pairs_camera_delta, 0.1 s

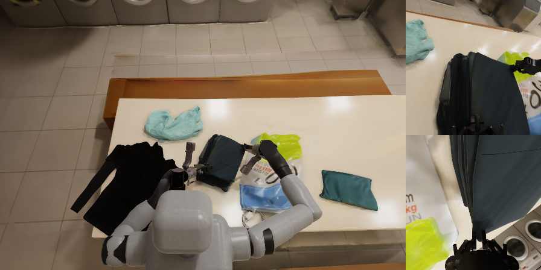R 247 80 1387, -27 2 96, -83 -52 -22, 9. L 19 170 1327, 53 -14 84, 85 8 -53, 10. Camera 1351, 0 -51 -86

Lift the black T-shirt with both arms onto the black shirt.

R: position x=+1 y=-3 z=-3 rotation rx=+0.2 ry=+0.0 rz=+0.0 grip=-9 | L: position x=+0 y=-3 z=-2 rotation rx=+0.2 ry=+0.1 rz=-0.1 grip=-10
